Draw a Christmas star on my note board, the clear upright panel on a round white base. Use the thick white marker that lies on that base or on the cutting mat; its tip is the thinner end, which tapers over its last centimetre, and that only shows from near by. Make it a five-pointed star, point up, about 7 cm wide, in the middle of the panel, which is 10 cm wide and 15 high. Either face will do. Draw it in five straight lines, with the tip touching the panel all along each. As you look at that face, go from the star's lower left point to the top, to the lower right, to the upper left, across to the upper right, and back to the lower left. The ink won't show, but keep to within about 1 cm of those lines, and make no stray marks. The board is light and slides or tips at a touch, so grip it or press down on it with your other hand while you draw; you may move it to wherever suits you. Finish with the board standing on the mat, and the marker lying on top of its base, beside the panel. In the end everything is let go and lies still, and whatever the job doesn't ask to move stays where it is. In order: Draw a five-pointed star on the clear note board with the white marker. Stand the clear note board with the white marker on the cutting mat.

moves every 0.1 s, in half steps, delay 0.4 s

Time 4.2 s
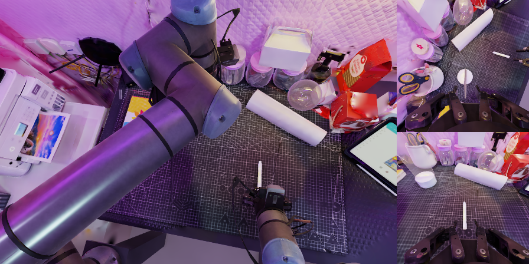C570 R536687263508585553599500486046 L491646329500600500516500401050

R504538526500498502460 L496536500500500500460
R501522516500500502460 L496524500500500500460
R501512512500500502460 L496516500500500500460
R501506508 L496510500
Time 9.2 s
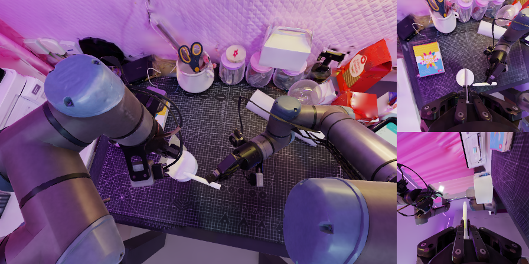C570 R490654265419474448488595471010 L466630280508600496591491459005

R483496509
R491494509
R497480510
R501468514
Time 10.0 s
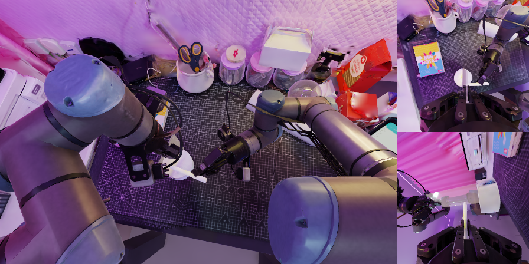C570 R481653269419474448488595471010 L466630280508600496591491459005

R508432521529500488490
R508434521537500485490
R507448517541500483490
R505460516544502480490
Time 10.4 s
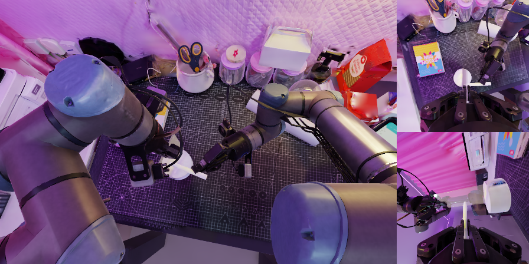C570 R482647271418476448489596474010 L466630280508600496591491459005

R505476512544502480490
R503490510546502480490
R503512512544502480490
R505528514546500480490
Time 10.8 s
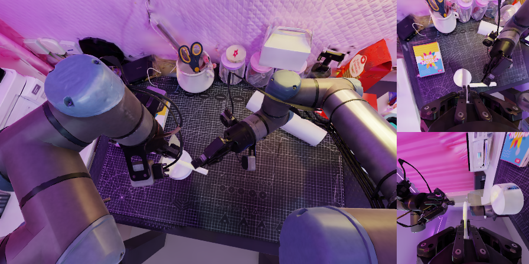C570 R483639273417488445494599487010 L466630280508600496591491459005

R505544518544500480490
R508556519546500480490
R508562521546500480490
R508566521546502480490
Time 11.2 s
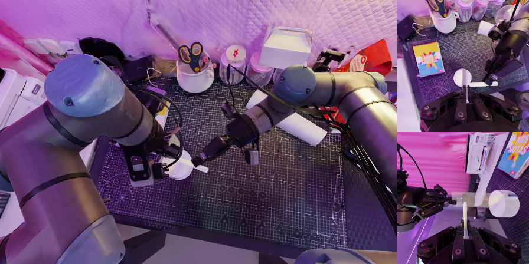C570 R483638274417506445503600506010 L466630280508600496591491459005

R508566521546502480490
R508562519544500480490
R505550516544500480490
R505536512544500480490
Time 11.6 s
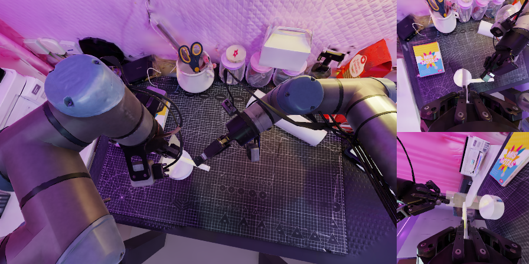C570 R484644276418523448511596525010 L466630280508600496591491459005

R502520506544500480490
R500508500546500480490
R493492487546500480490
R488480475546500480490
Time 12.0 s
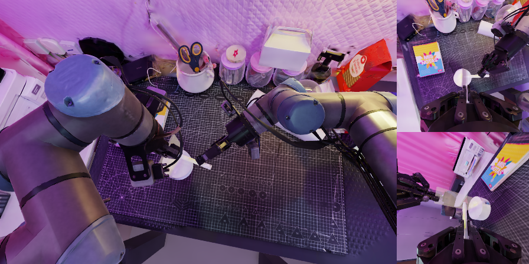C570 R485652278421540454519588543010 L466630280508600496591491459005

R483470463546500480490
R480462456546500480490
R478458450544500480490
R476456448544500480490
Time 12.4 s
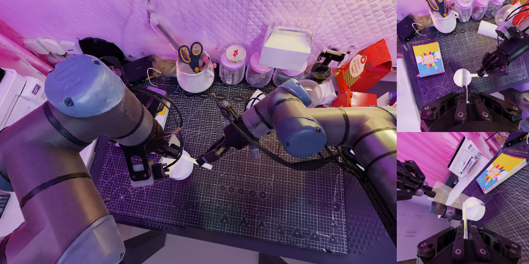C570 R485654278425554463526577559010 L466630280508600496591491459005

R476456450544500480490
R476458450546500480490
R481466461546500480490
R486474471546500480490
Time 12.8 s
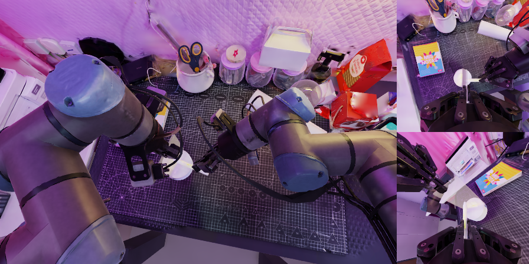C570 R483650273430567474532561572010 L466630280508600496591491459005

R493482485546500480490
R498488496546500480490
R505492514545500482490
R512496529545500482490
